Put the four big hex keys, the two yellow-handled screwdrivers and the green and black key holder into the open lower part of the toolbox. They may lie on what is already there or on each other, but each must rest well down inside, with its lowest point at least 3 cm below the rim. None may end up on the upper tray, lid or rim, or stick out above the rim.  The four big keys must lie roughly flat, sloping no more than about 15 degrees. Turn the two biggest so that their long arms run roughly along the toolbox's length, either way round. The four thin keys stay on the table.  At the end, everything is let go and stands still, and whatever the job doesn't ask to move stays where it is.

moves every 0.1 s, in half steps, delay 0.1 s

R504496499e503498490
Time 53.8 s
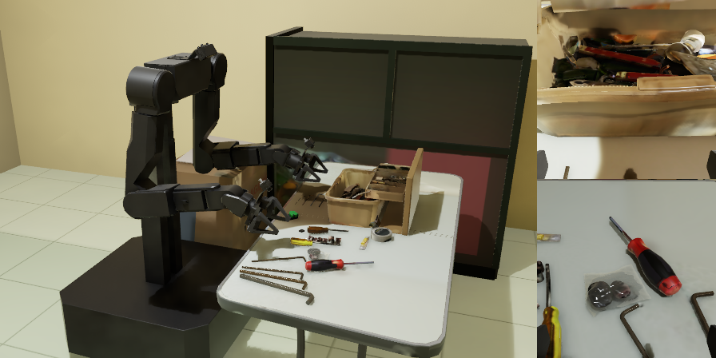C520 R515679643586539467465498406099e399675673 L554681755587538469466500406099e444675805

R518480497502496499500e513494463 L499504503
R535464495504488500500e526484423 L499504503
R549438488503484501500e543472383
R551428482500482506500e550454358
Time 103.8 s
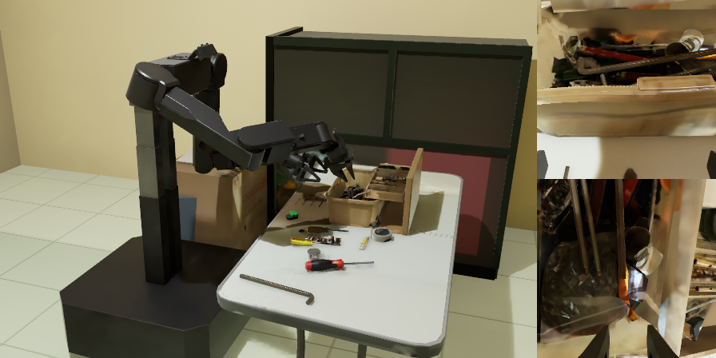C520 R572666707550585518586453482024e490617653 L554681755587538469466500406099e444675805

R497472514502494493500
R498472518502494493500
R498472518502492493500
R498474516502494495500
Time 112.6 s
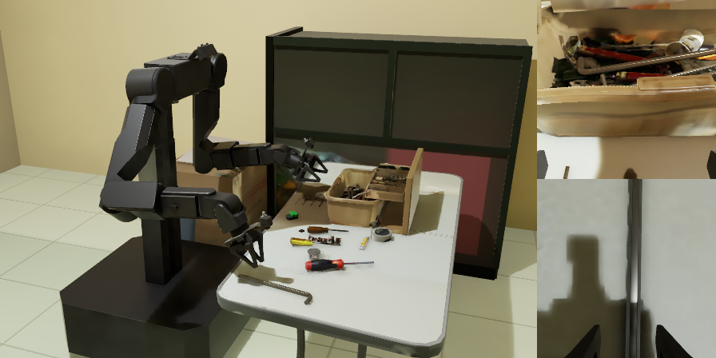C520 R498692604548584476456500410036e397649626 L554681755587538469466500406099e444675805

R489556498505504509500
R489550498503504507500
R489550500503504507500
R488550502505504509500
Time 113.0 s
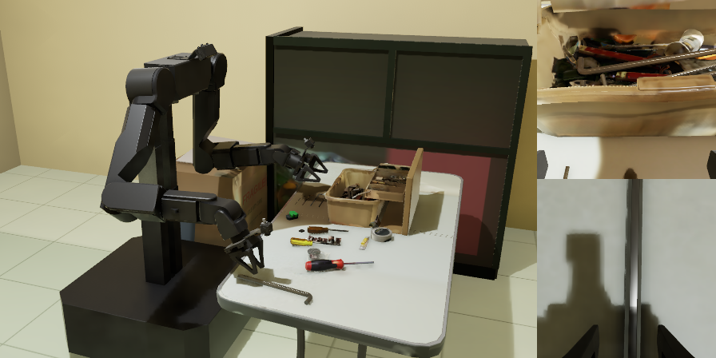C520 R498695603548585476455499411036e398650627 L554681755587538469466500406099e444675805

R488548502505504507500
R489544500503504507500
R486548503505504509500
R488550502505504507500
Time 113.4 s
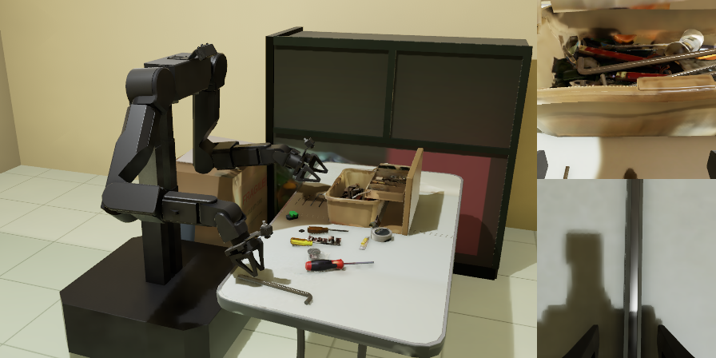C520 R498697603547585476455499411036e398651627 L554681755587538469466500406099e444675805

R488548502505504507500
R486548503505504509500
R486546503504504509500
R486546503504504509500
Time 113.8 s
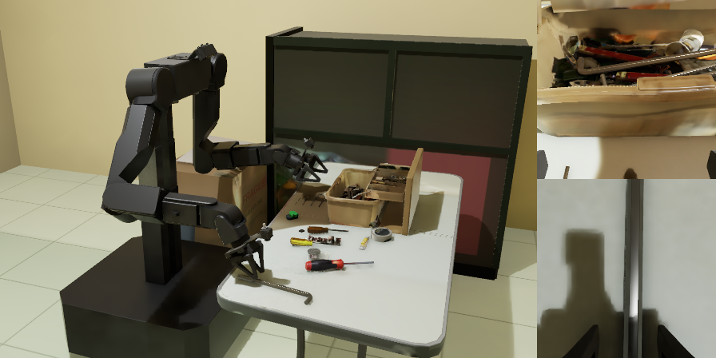C520 R498699603547585476455500411036e398651628 L554681755587538469466500406099e444675805

R488542502505504507500
R488540502505504507500
R487538501503504507500
R488538502505504507500
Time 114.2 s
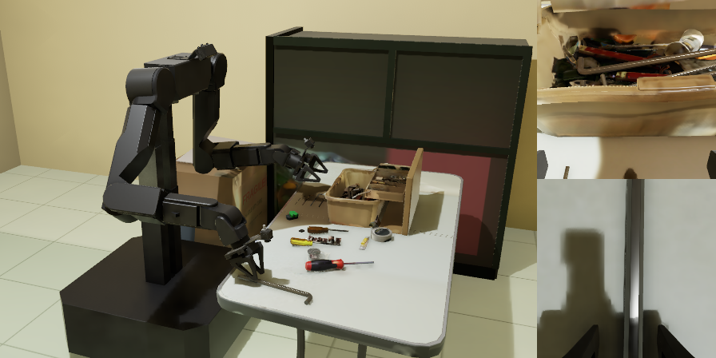C520 R498699603547585476455499411036e399651628 L554681755587538469466500406099e444675805

R488538502505504507463
R488538502505504507463
R491528504502502506478
R491516504501502504488
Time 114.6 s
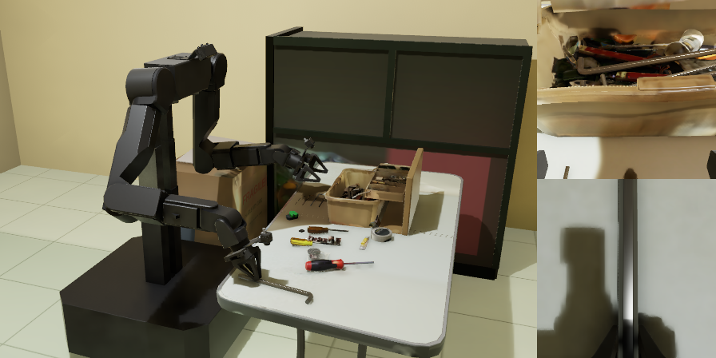C520 R497701603546585476454500411013e399652629 L554681755587538469466500406099e444675805

R491514504502502506488
R491514505501500504488
R493514505
R493514505
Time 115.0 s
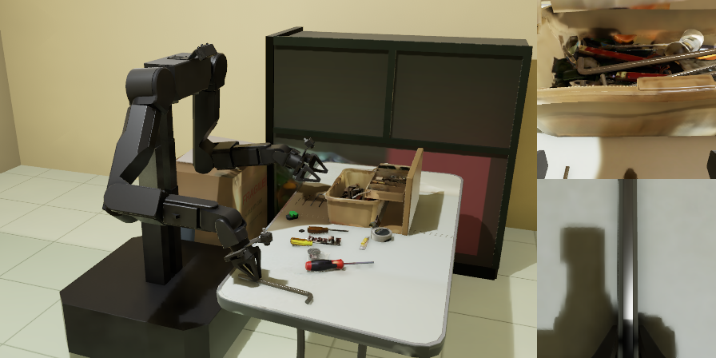C520 R497701603546585476454500411013e399652629 L554681755587538469466500406099e444675805

R493514503
R493512503
R494512502
R494512502
R494512502
R494512502
R494512502
R494512502
R494512502
R494512502
R494512502
R494512502501500504514
R494512502501500504510
R494510502501502504508
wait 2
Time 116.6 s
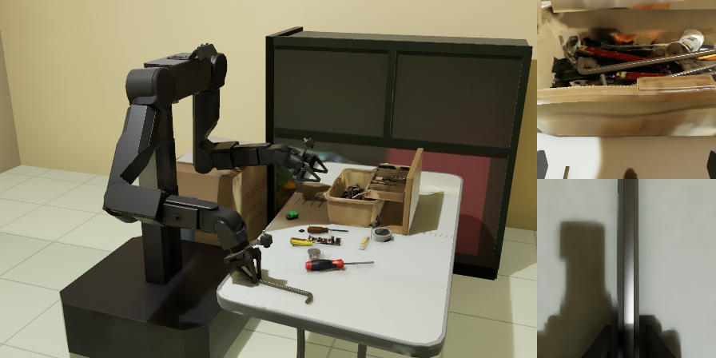C520 R496703603545586476454500411021e399652629 L554681755587538469466500406099e444675805

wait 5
R500496500
R500494500
R500494500500500500495
R500494500499500498495
R501494502
R501494502
R501494502
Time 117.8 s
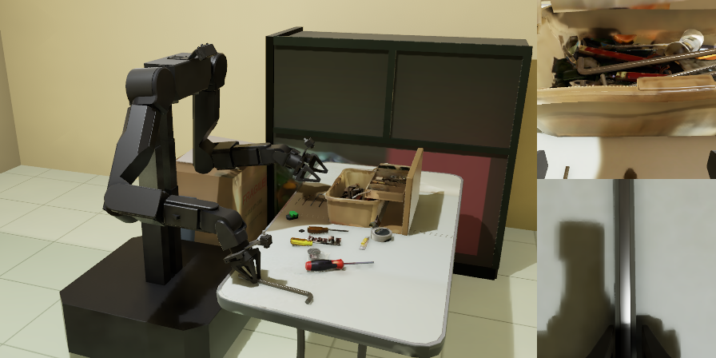C520 R496703603544586476453499412017e399652629 L554681755587538469466500406099e444675805

R501494502
R501494502500500500483
R501494502500500500483
R503494503501498497488
R501494504499498498488
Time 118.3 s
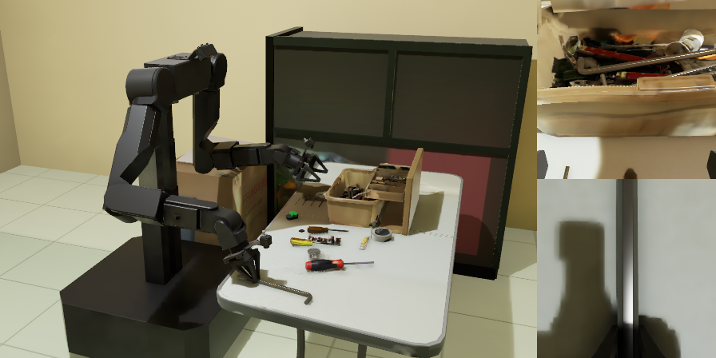C520 R496703603544586476453499412013e399652629 L554681755587538469466500406099e444675805

R501496502500500500488
R501496502
R503496501
R503496501
R503496501
R503496501
R503496501
R503496501
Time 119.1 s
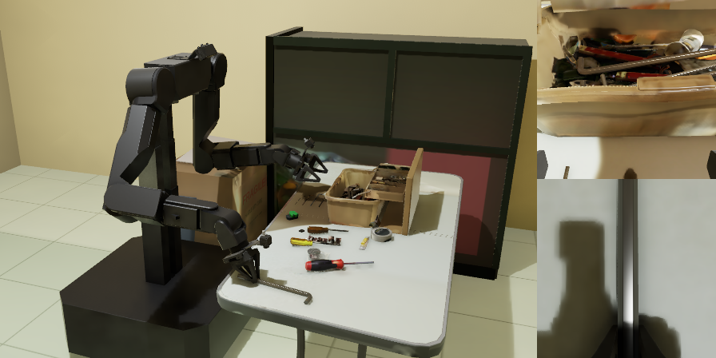C520 R496703603544587476453499412013e399652629 L554681755587538469466500406099e444675805

R503496501
R503496501
R502496499
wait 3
R503488501
R502480499
R504466499
R504452494
R504436488496500495490
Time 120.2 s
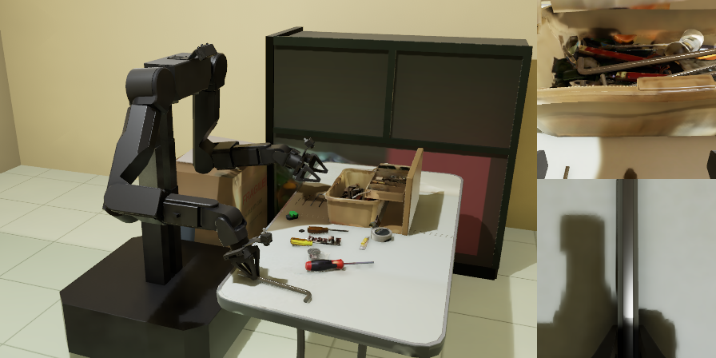C520 R495700605542588479454500411013e398651628 L554681755587538469466500406099e444675805

R505426485495500493490
R506420483495500493490
R508420482495500493490
R508442482495502493490
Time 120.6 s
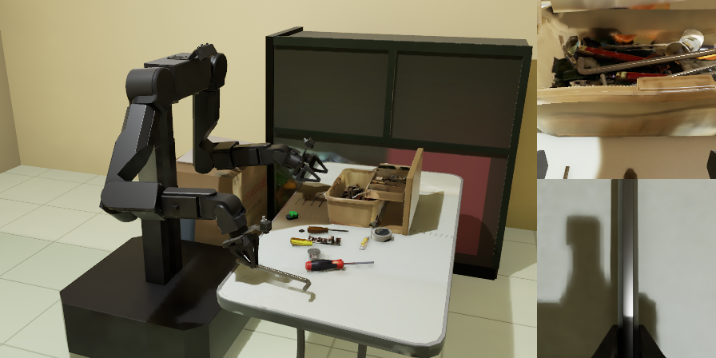C520 R494691606541589479455500411013e397649626 L554681755587538469466500406099e444675805

R512460480495502493490
R510472481495502493490
R512472480495502493490
R512472480495502493490
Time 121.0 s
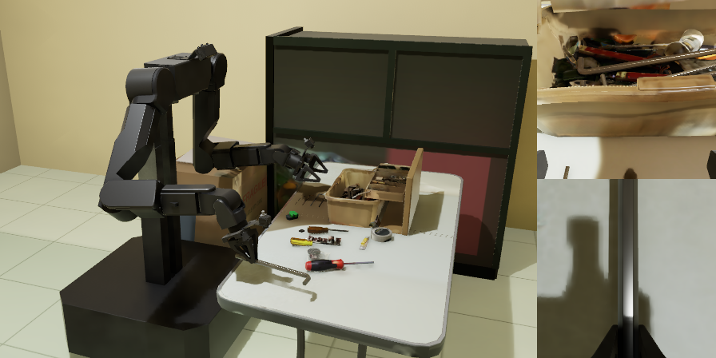C520 R494689606542588479455500411013e397648625 L554681755587538469466500406099e444675805

R510474481495502493490
R509478484496502495490
R505486490
R503494497
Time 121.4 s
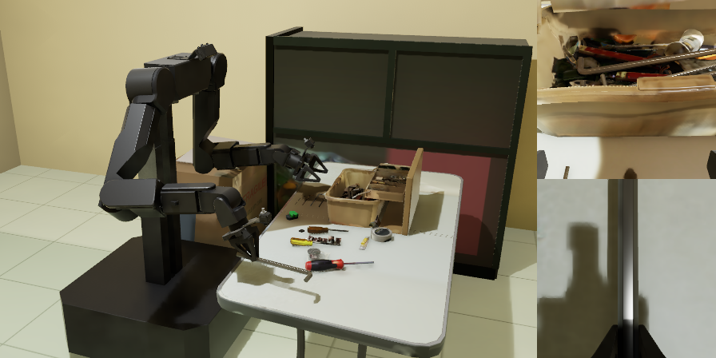C520 R496686604544587477454500411013e397648625 L554681755587538469466500406099e444675805

hold
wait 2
R514490525496488500490
R528482551493474498490
R533478558493472498490
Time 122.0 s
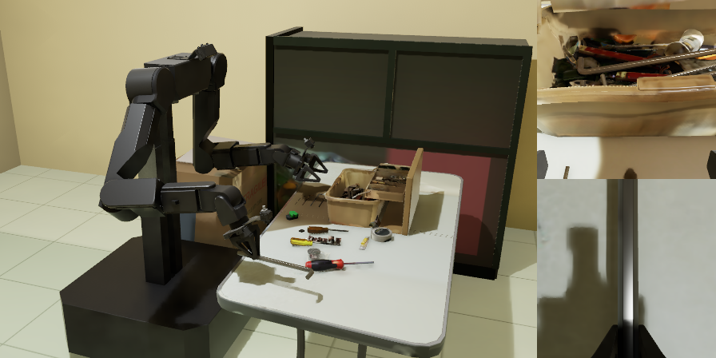C520 R498684607546586478460498408013e398648625 L554681755587538469466500406099e444675805

R533482562493472498490
R533484562491472499490
R531486559494474500490
R535484562493472498490
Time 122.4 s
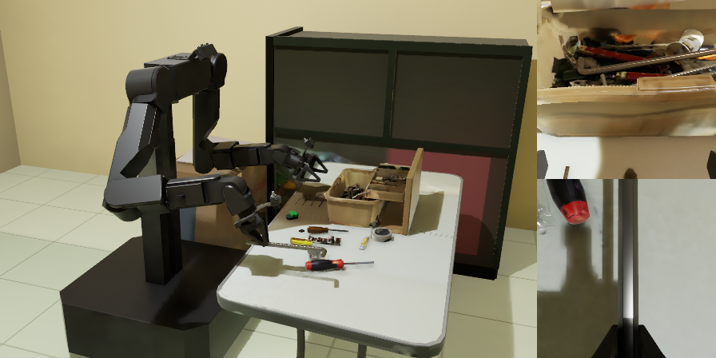C520 R504680618550585483478494403013e402647623 L554681755587538469466500406099e444675805

R534484566493470498490
R531486563496474500490
R533486564495474498490
R537488569493472498490
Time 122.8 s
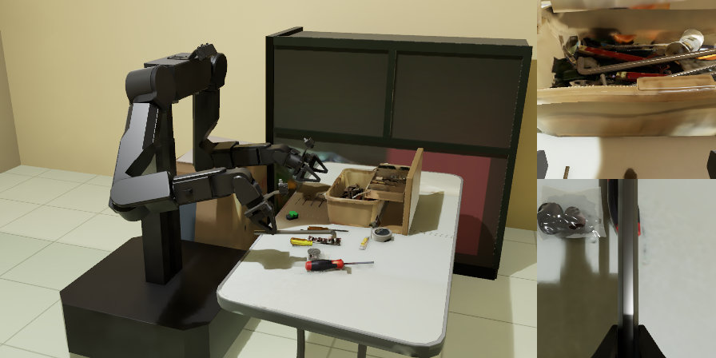C520 R510676627554583487495488401013e407646622 L554681755587538469466500406099e444675805

R536490572496474500490
R540490577497472499490e547500499
R541492578497470497490e549498500
R539490573495472498490
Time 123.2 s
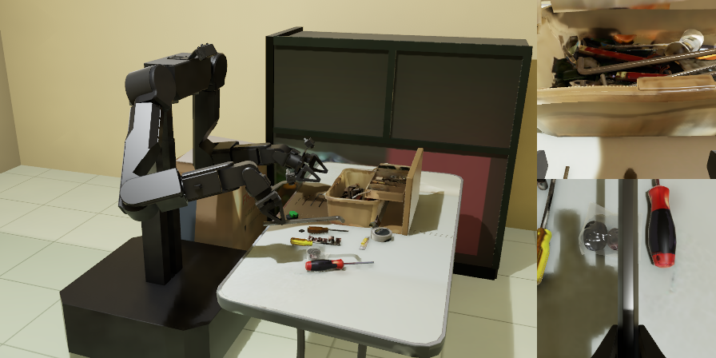C520 R517673638556583493514482403013e415645621 L554681755587538469466500406099e444675805

R538494575497474499490
R544494580497472499490
R546496579496472500490
R546502574496474500490
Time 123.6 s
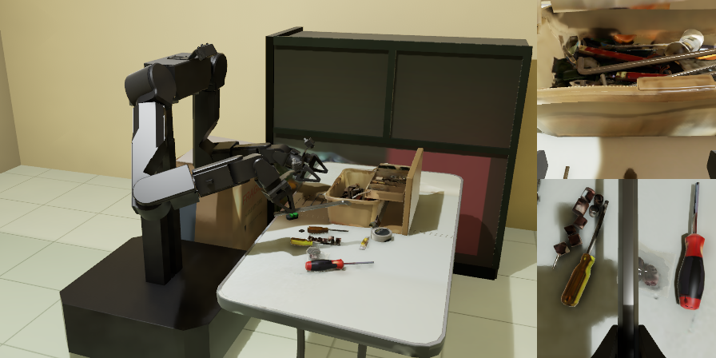C520 R524669651559581500532477408013e424645622 L554681755587538469466500406099e444675805

R546508568496476501490
R547514566495478504490
R549520560496480506490e571494517
R551524560496480506490e572490519
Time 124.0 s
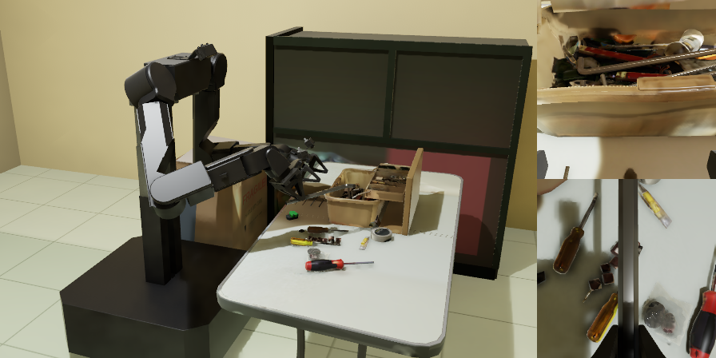C520 R532665665560579508548472417013e435644624 L554681755587538469466500406099e444675805

R550526558494480507490
R551528560496482506490
R554528561496482506490
R553528559494482507490
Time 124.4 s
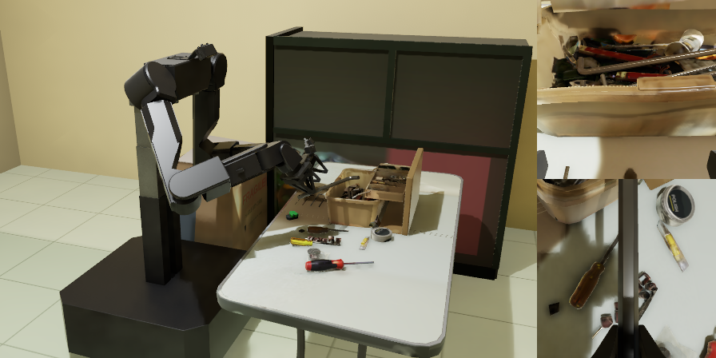C520 R540665677559580514561468427013e448642628 L554681755587538469466500406099e444675805

R555528558494482507490
R555526558494482507490
R554528556494484507490
R554528556494484507490
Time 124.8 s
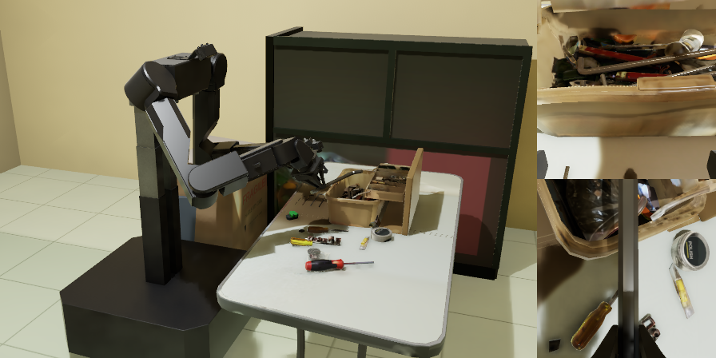C520 R549665689557580520571464439013e460639633 L554681755587538469466500406099e444675805

R553528559494482507490
R552528557494482507490
R552526557491484505490
R554528556491484505490
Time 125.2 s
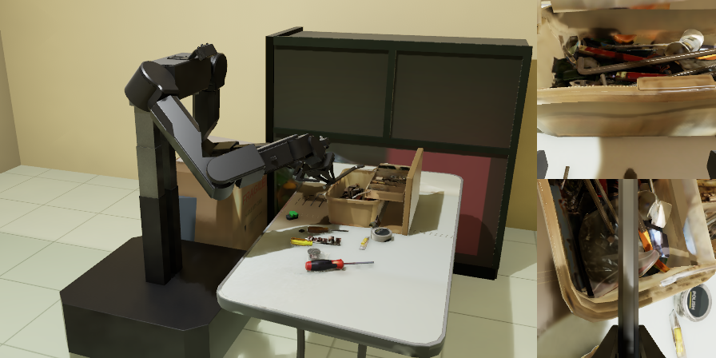C520 R558666701554580525579461453013e472634641 L554681755587538469466500406099e444675805

R551528560492484507490
R552526557492484507490
R551526555491484505490
R552526551490486506490
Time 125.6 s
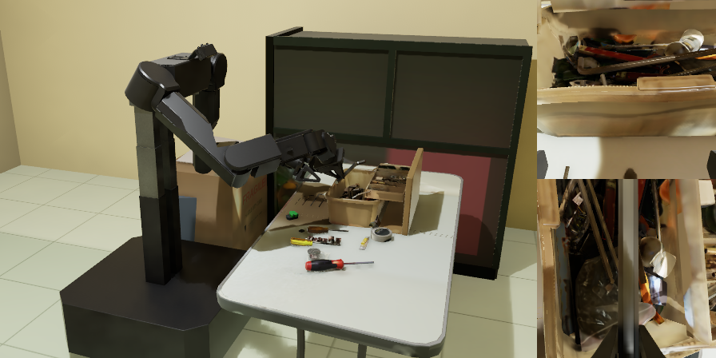C520 R567666713551581530585458467013e483627651 L554681755587538469466500406099e444675805

R551542549492486507490
R550554545492488507490
R535556525490496508490
R526570505492502507490
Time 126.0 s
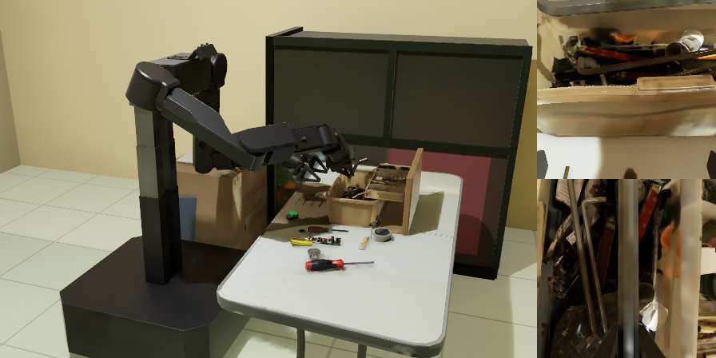C520 R576670724547581534588457480013e492620662 L554681755587538469466500406099e444675805

R522584496494504507490
R517592489493506509490
R512584493495506508490
R508562493496506506490
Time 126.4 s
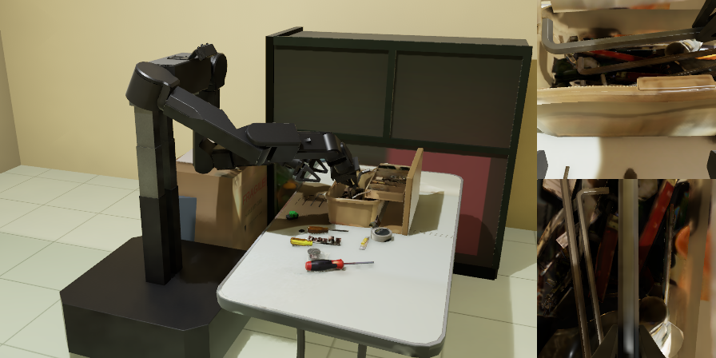C520 R580682725547581534588458480013e495618670 L554681755587538469466500406099e444675805

R503548490494508507490
R501536491496506506490
R498532494496504506490
R497526497495502504514
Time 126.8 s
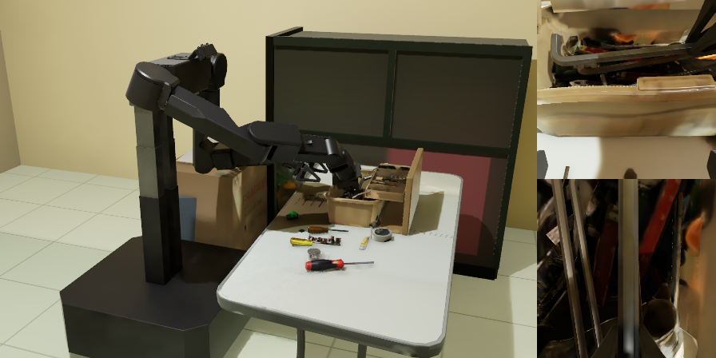C520 R581686724547582533588458479013e496618674 L554681755587538469466500406099e444675805

R497522497497502503510
R497520497498504505509
R494522496496504506500
R496520495495504504500
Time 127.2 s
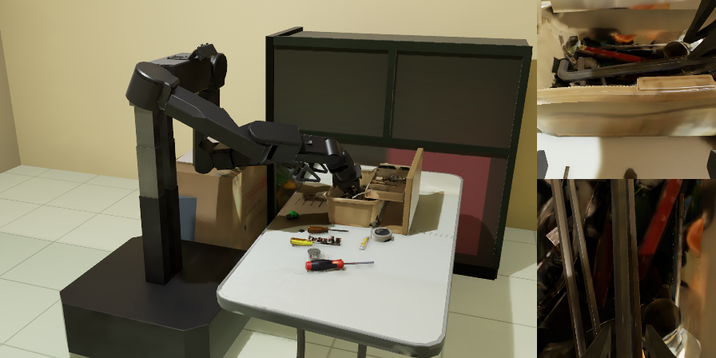C520 R581686725547582533588458479022e497618675 L554681755587538469466500406099e444675805

R496518495
R492496495
R489472494
R486438501
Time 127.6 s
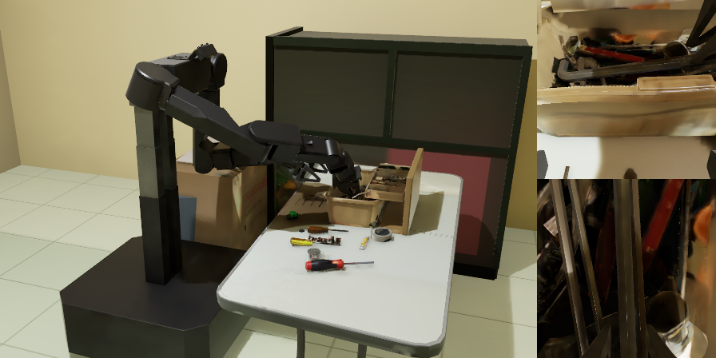C520 R580687723545585528589460478022e496618673 L554681755587538469466500406099e444675805

R485416506507496495500
R479404506506494493500e485492433
R471396503506492493500e482490432
R465396481500490489510
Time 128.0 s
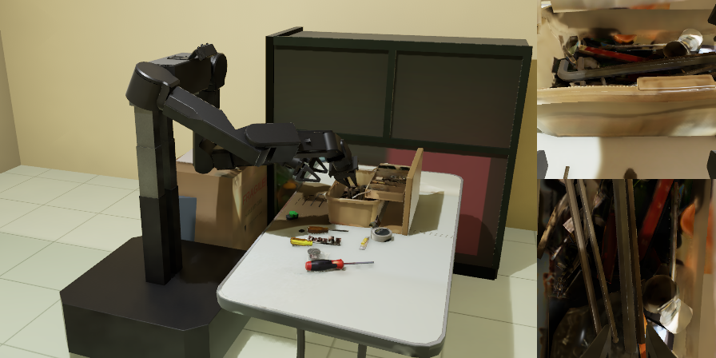C520 R575674721543586528590462477022e493618663 L554681755587538469466500406099e444675805

R459404471503494490510
R470438484503494492506
R486466503503494492500
R492484514502494495500
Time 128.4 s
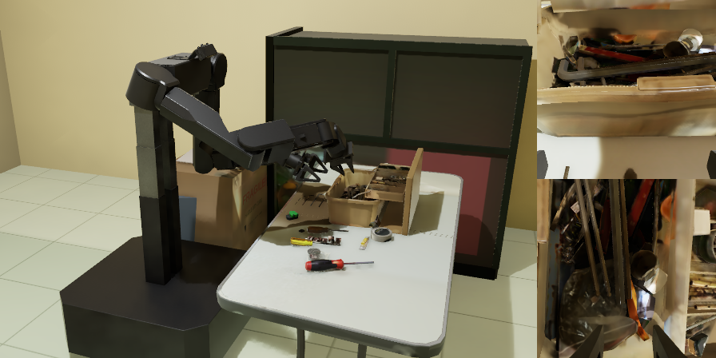C520 R571663715545585528589461477031e490617654 L554681755587538469466500406099e444675805

R491484516503494497500
R492486514503496497500
R492486514502496495500
R494488511
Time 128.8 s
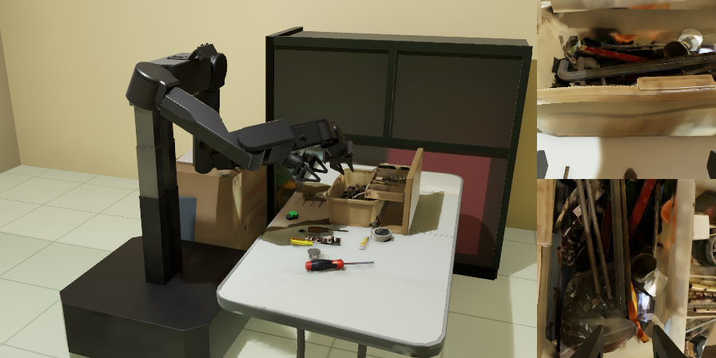C520 R571662717545584530589460478031e490617654 L554681755587538469466500406099e444675805

R495496504
R497502497
R498504494
R498504494
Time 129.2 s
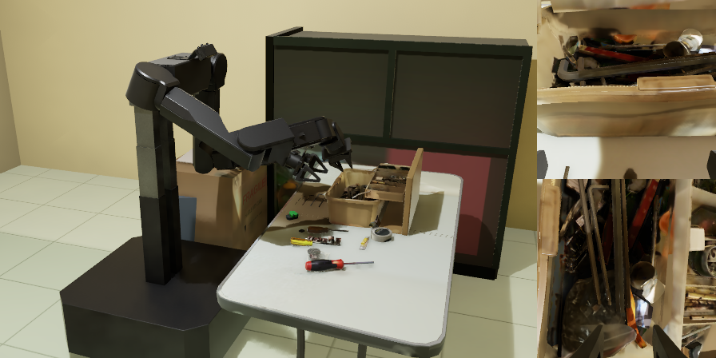C520 R570661718546583531589459479031e490617654 L554681755587538469466500406099e444675805

R500502496
hold
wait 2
R482500477503512503500 L489498489503508503500
R464498452508524503500 L478498476507518508500
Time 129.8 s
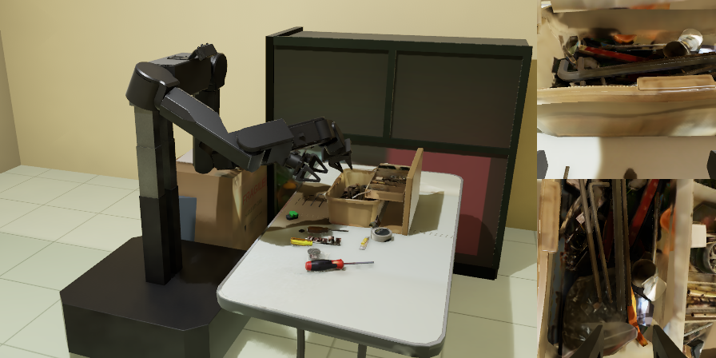C520 R570661716547584529588460475031e488619651 L554681754586540468465501406099e445675806

R462502457510518503500 L481492478506516504500
R461500459510520503500 L481488478508516503494
R460488464511524502500 L471494470509522507494
R461490477511514500500 L479490474505518502500
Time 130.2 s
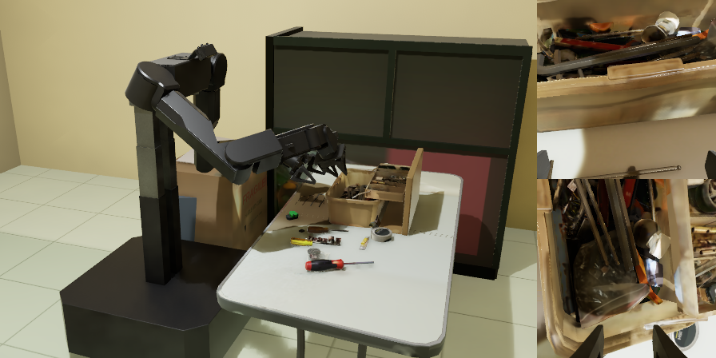C520 R561661704550583525582465455031e478628643 L549681748578547459452504412093e446674809

R461502461509518501500 L481488478506516504500
R459498456511526502500 L472492468507522508500
R465498471510518503500 L481488473505518502500
R464504467510518503500 L484486476505516502494
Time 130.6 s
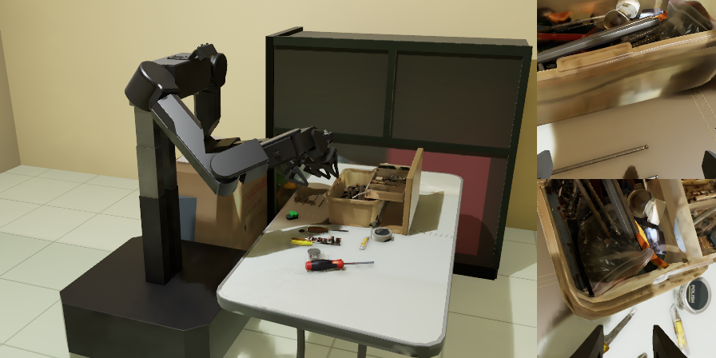C520 R555662696551583522575469442031e469634638 L544681745571552453443505418093e448674811

R461502461511526502500 L479486467508522505494
R467504470507518502500 L485482473504516500494
R466510468508518503500 L487480473504516500494
R466504462511528502500 L476486466509522507495
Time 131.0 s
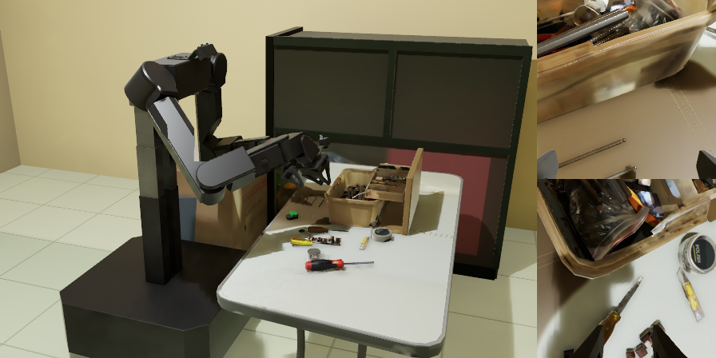C520 R549663689554583518564474428031e460639634 L540681740563559449434505425083e452673813

R453514452514532503500 L473482459508528505494
R449524447512532504500 L477480462508526503500
R453520452512530504500e442516477 L474486465509526507494
R457516456512530504500e449510479 L471484460509526507500
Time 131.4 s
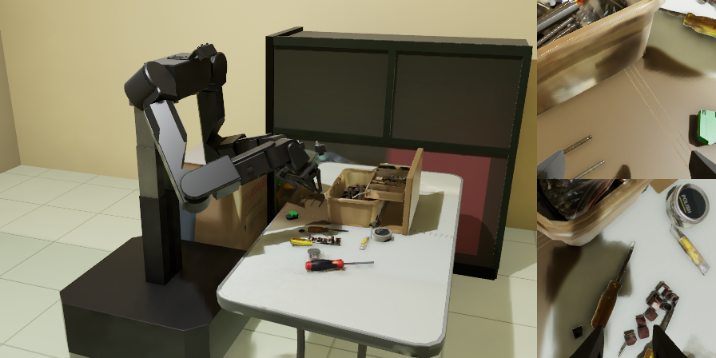C520 R540667678555583512544484412031e449645631 L533681733547567442421504439075e457672813

R458522452510530505500 L475484463510526505494
R458528458512532504500 L472484461507526506500
R472518479507518502500 L488488479505516502500
R478512481505514502500 L490490480505514502500
